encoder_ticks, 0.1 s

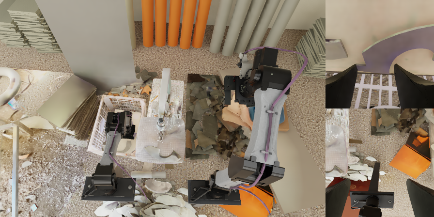R joints -11 86 109 -88 -6 -10, 274 -271 814, 43 2 -90, 0 -100 -2, 87. L joints 2 200 131 -17 -6 -85, 424 229 90, 6 10 -99, 100 -4 5, 56. Camera -123 7 1436, 50 0 -86, 3 -100 1
1921,3029,3292,1047,1978,1936,87,2076,4327,3540,1851,1985,1076,56

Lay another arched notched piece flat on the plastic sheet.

1921,3029,3292,1047,1978,1936,87,2075,4335,3564,1836,1984,1076,16
